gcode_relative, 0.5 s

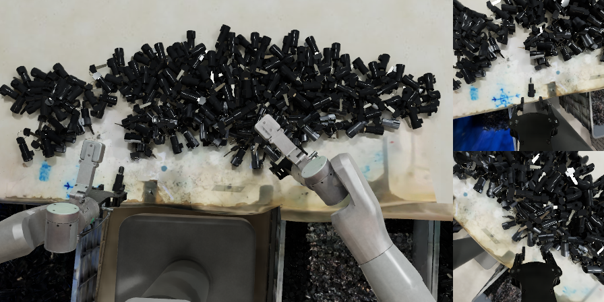R 387 -274 57, 24 24 -94, 70 -72 -1, 43. L 302 136 61, 29 -13 -95, -16 -98 9, 42. Camera 299 -151 1292, 8 1 -100, 2 -100 -1

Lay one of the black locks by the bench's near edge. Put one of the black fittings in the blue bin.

T1 G91 G1 X-0.3 Y0.0 Z1.1 A0.0 B0.0 C0.1 S42.3
T2 G91 G1 X-4.1 Y-0.3 Z-1.0 A0.6 B0.6 C-0.1 S42.0
